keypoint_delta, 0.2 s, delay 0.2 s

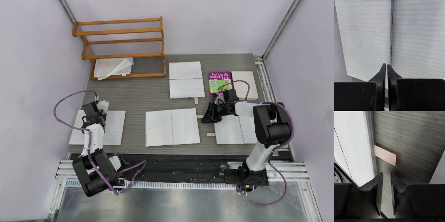R 165 932 437, -69 69 20, 71 70 4, 12. L -413 881 394, -35 79 51, 91 41 0, 0. Camera 949, -4 88 47, 100 5 0

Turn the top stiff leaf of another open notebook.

R495516491502503496495497494 L500500500
